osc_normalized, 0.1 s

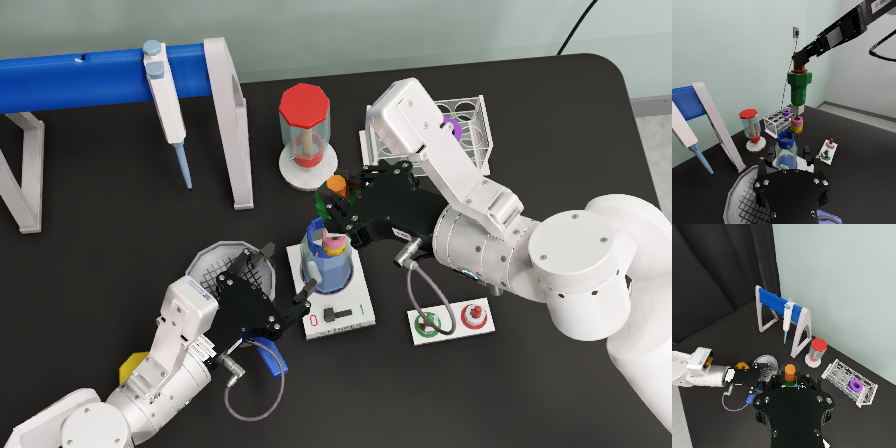R 507 -59 320, 60 62 -51, 70 -71 -5, 17. L 485 4 170, 66 -73 -18, -74 -67 0, 56. Camera 179 -19 1007, 39 -4 -92, -11 -99 0

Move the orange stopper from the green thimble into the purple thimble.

[0.044, -0.001, -0.043, 0.001, 0.011, -0.018, 1.00, -0.010, -0.003, 0.002, 0.000, 0.000, 0.000, -0.58]
